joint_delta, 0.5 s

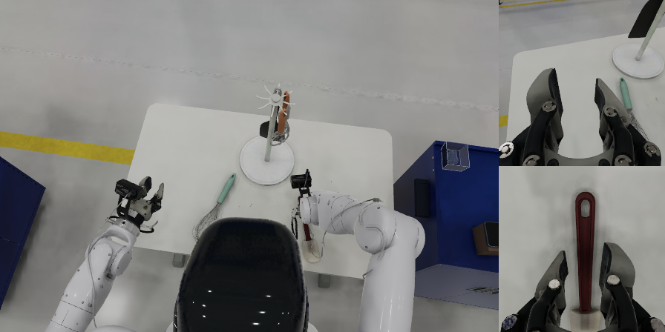R joints -161 79 113 -76 64 15 9, 483 -178 29, 27 5 -96, 19 -98 0, 36. L joints 99 -43 -91 -115 47 -3 -5, 463 296 260, 93 -34 -17, -34 -94 0, 35. Camera 78 -8 1292, 41 3 -91, 7 -100 0

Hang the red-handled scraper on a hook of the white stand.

R472529475547524475510499 L500500500500500500500501
